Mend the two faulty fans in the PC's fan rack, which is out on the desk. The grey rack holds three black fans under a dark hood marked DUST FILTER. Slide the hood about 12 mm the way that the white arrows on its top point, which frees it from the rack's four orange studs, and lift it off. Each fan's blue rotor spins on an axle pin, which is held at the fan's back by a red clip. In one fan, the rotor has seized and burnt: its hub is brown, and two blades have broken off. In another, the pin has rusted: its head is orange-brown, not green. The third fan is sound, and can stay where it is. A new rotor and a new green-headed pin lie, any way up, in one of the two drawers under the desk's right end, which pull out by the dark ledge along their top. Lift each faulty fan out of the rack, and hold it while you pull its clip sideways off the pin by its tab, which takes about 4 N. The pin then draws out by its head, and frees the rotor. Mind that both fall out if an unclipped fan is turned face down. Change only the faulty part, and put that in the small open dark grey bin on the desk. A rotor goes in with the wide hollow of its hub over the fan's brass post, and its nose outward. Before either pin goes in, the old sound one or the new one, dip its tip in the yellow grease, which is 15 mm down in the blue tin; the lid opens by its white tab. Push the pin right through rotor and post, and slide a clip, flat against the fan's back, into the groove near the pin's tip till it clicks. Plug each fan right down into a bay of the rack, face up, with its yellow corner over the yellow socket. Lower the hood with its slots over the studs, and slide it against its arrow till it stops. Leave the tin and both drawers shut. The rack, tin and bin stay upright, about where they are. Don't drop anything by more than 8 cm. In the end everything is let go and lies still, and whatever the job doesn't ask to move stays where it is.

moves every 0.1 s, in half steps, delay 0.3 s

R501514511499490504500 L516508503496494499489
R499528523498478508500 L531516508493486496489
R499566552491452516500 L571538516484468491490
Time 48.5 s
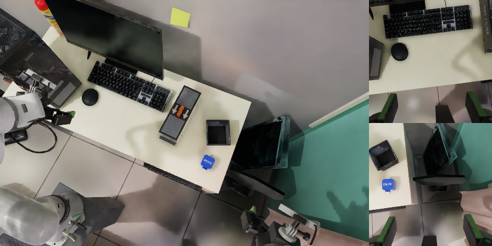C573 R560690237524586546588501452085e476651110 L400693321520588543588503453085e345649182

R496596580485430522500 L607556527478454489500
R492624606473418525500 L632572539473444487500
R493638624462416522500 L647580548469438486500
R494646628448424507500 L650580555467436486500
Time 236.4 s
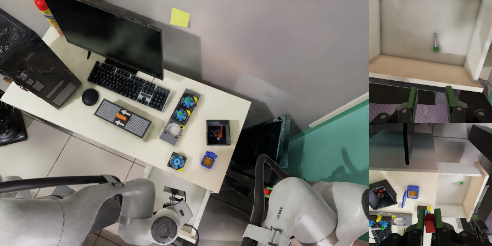C573 R571714252476597508469500405012e505623163 L484767231497600502598503478036e394627238

L518504495
L520502496497498495500
L521502494497498495500
L516504495
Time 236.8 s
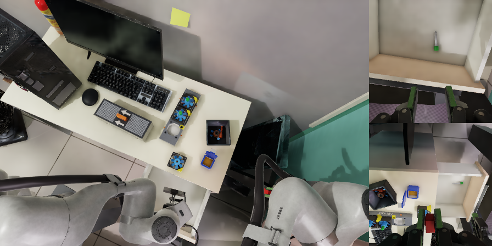C573 R571714252476597508469500405012e505623163 L484768230497600501598503479036e396627239

L512504495
L509502497
L507500498
L507498498
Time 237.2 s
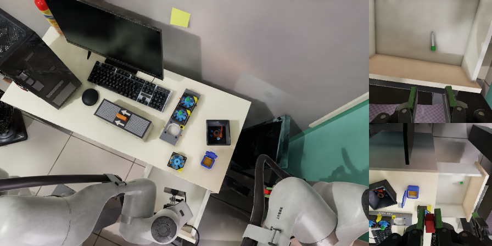C573 R571714252476597508469500405012e505623163 L486768230499600500598501480036e396628239

L504498499
hold
hold
hold
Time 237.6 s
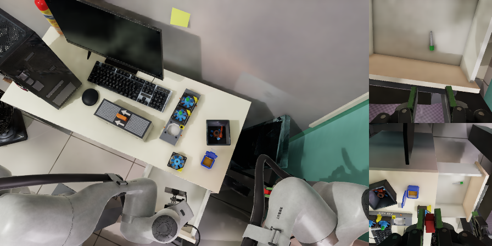C573 R571714252476597508469500405012e505623163 L486769229500600500598500480036e397628240

hold
L498520499
L500542500
L501594498500498500500
L504638495
L501672490494496500500
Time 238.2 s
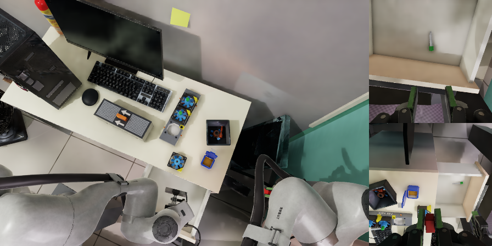C573 R571714252476597508469500405012e505623163 L486769230500600501598500479036e399629240

L500686485491496501500
L504672487493496502500
L512652489
L515616492
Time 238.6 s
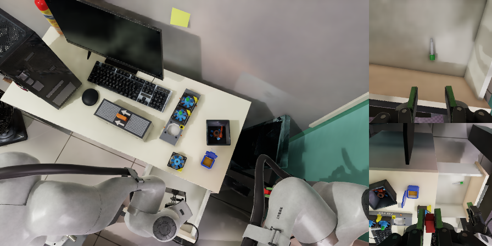C573 R571714252476597508469500405012e505623163 L485790231500600502598500481036e413637247

L517588493
L516556497
L515532498
L513510498
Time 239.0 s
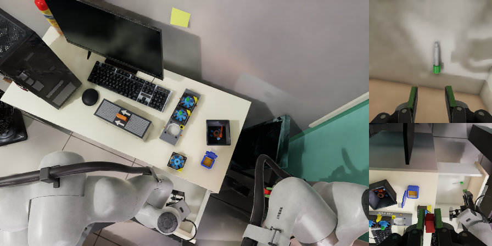C573 R571714252476597508469500405012e505623163 L485811230498600501598502482036e429650249

L511498497
L509492497
L508490496
L505490497
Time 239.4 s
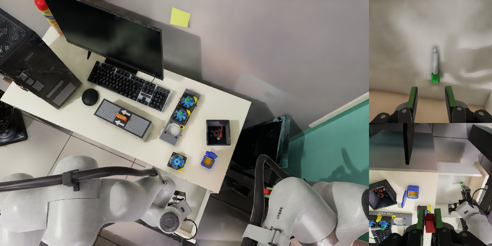C573 R571714252476597508469500405012e505623163 L486818230498600501598502481036e434656248

L505490497
L503492497
L501492498
L498492499
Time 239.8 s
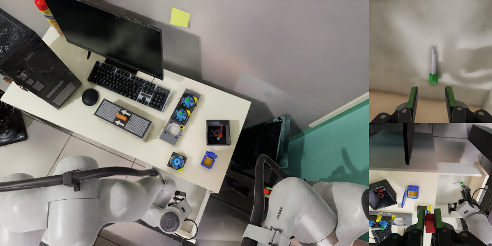C573 R571714252476597508469500405012e505623163 L487818229499600501598501481036e435656248

L497494501
L496494501
L496494501
L496494501
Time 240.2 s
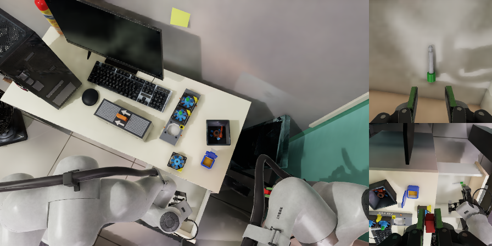C573 R571714252476597508469500405012e505623163 L487817229500600500598500482036e434656248

L495494503
L495494503
L495496503
L493496502
L494498500
L496500501
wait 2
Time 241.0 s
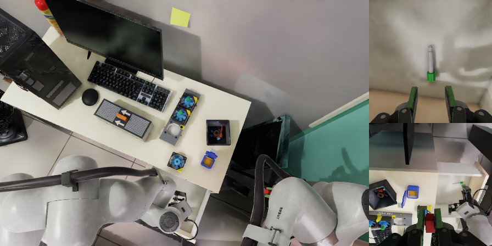C573 R571714252476597508469500405012e505623163 L487817229500600500598500482036e434655248

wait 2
L503516499
L504530499500502500500
L505548497
L506568494
L509578490
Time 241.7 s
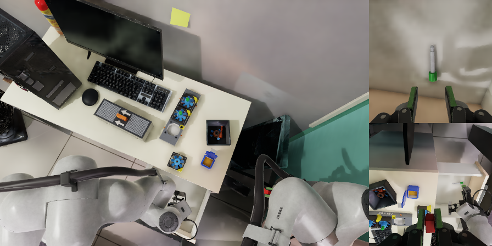C573 R571714252476597508469500405012e505623163 L486817230500600501598500482036e434656247

L514584490
L518574491
L521562492
L521546492
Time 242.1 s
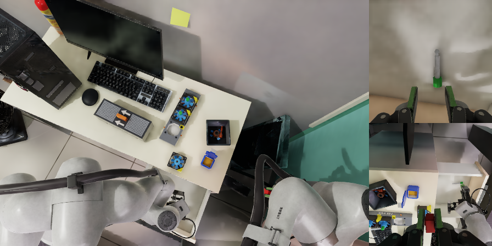C573 R571714252476597508469500405012e505623163 L485823230499600501598501481036e437659246

L521534494
L520526496
L518524495
L516524495
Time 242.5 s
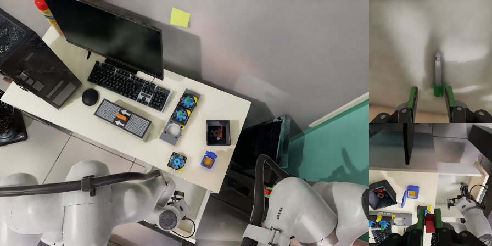C573 R571714252476597508469500405012e505623163 L485827230499600500598501481036e440663245

L514522494
L510520495
L505512497
L502504501
